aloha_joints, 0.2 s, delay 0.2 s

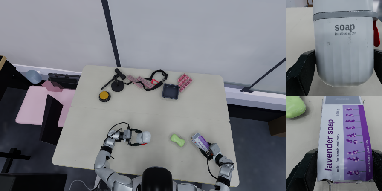R joints 6 -59 -14 21 30 5 63, 242 -319 35, 62 51 -60, 63 -77 -1, 58. L joints -35 51 -41 28 -53 -22 -77, 260 79 79, -3 -99 -14, -100 2 2, 67. Camera 71 57 1116, 42 2 -91, 6 -100 0
[-0.614, 0.884, -0.721, 0.497, -0.932, -0.385, -1.347, 0.82, 0.106, -1.035, -0.240, 0.371, 0.530, 0.080, 1.101, 0.71]

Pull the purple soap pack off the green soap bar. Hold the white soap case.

[-0.614, 0.884, -0.721, 0.497, -0.932, -0.385, -1.347, 0.32, 0.074, -0.999, -0.205, 0.428, 0.503, 0.030, 1.111, 0.21]
